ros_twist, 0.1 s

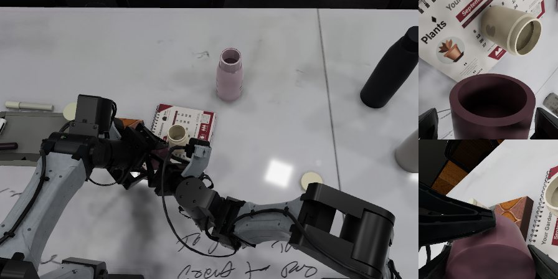R 268 160 121, 76 61 -22, 26 -59 -76, 56. L 264 173 127, 26 -54 -80, 62 -54 57, 78. Camera -47 33 900, 42 2 -91, 2 -100 -1

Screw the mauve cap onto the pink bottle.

right_twist: {linear: {x: -0.005, y: -0.017, z: -0.080}, angular: {x: -0.43, y: 0.04, z: 0.00}}
right_gripper: {position: 0.016}
left_twist: {linear: {x: -0.009, y: 0.060, z: 0.101}, angular: {x: 0.05, y: -0.10, z: -0.01}}
left_gripper: {position: 0.078}
